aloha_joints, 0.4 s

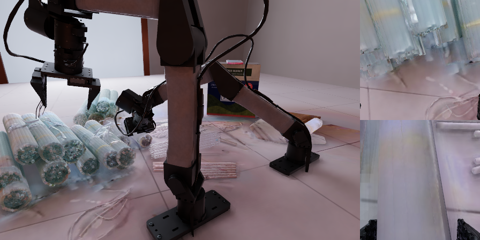R joints 47 148 123 -34 37 41, 483 150 31, 72 -11 -68, -11 -99 4, 62. L joints 35 90 98 -80 2 46, 271 408 241, 27 15 -95, -17 -96 -20, 93. Camera -311 456 383, 78 -52 -34, -55 -83 0
[0.616, 1.568, 1.706, -1.390, 0.040, 0.807, 0.99, 0.818, 2.578, 2.149, -0.587, 0.645, 0.719, 0.66]

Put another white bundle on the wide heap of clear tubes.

[0.616, 1.568, 1.706, -1.390, 0.040, 0.807, 1.00, 0.812, 2.553, 2.094, -0.527, 0.612, 0.693, 0.23]
